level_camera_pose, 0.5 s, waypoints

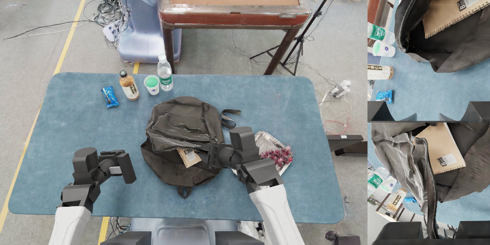R 39 638 173, -49 78 40, -16 37 -92, 11. L -261 733 179, 34 71 62, 22 58 -78, 34. Camera 885, -1 92 39, 100 1 0
R510660293451578540484537408011 L435683295534571562522558422034

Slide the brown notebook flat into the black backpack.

R506686274458553574484576437000 L435683295534571562522558422035
